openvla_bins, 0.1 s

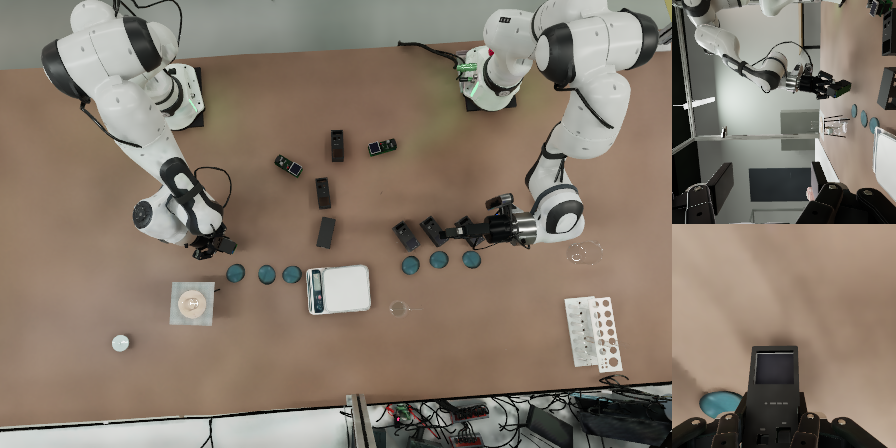R -355 61 1463, 34 24 91, 41 -91 8, 41. L 288 26 1239, -100 9 -2, -1 11 99, 68. Camera 1525, 0 -11 -99

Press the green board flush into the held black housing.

130 129 129 133 119 129 3 128 128 128 128 128 128 200
